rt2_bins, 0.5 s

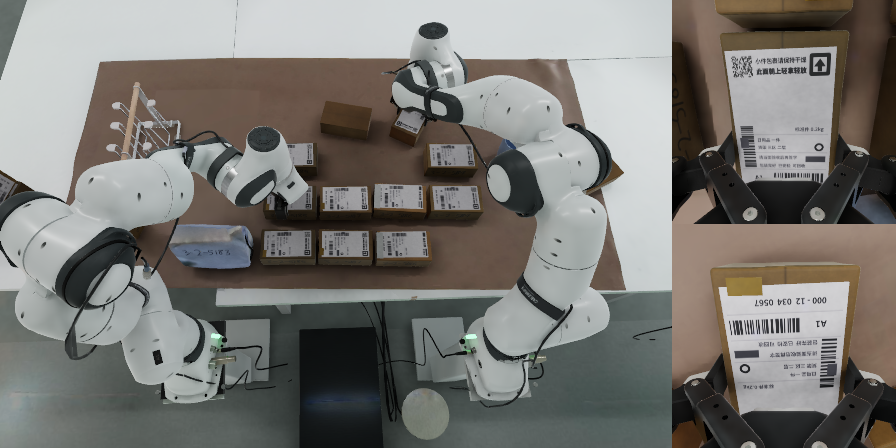R 650 -220 32, 0 0 -100, -49 -87 0, 88. L 371 164 33, 3 0 -100, -100 3 -3, 85. Camera -140 10 1135, 37 1 -93, -1 -100 -1

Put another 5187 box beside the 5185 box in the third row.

0 128 128 128 128 128 128 0 128 128 128 128 128 128 124
